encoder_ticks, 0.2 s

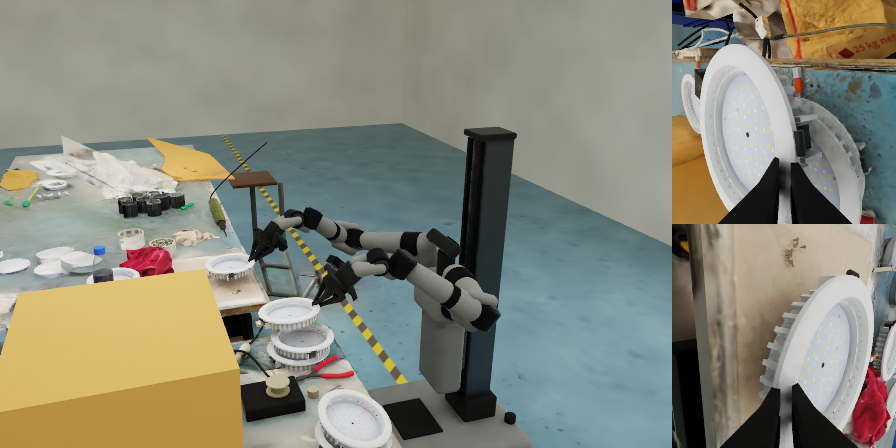R joints -76 35 -27 -95 -19 32 -78, 655 -107 60, 69 23 -68, 69 4 72, 6. L joints -70 73 -16 -97 5 10 -79, 566 330 108, 70 -18 -69, -70 0 -71, 6. Torso joints 120. Base. Camera 949 1711 845, -28 -90 -34, -95 30 0
1187,2450,1745,965,1830,2407,1166,6,1251,2875,1867,948,2109,2158,1150,6,120,0,0,2048

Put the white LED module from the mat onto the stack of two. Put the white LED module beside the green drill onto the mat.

1182,2445,1733,965,1836,2407,1174,0,1260,2893,1873,952,2120,2144,1151,0,120,0,0,2048
